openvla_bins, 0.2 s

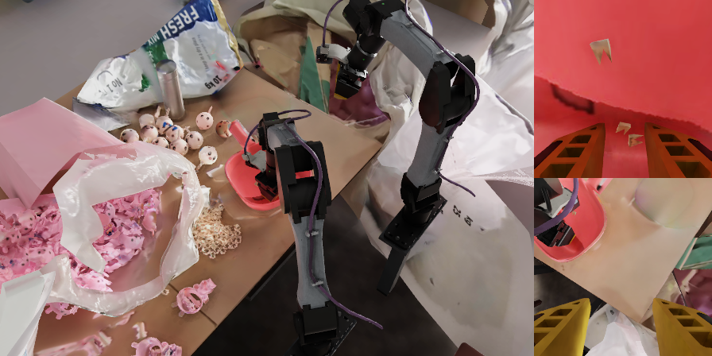R 183 -232 1308, -41 57 72, 15 -73 67, 54. L 26 38 1375, 0 60 80, 71 -57 43, 30. Camera 1137, 0 -60 -80

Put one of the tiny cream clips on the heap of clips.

128 128 128 128 128 128 149 127 129 128 127 128 130 0
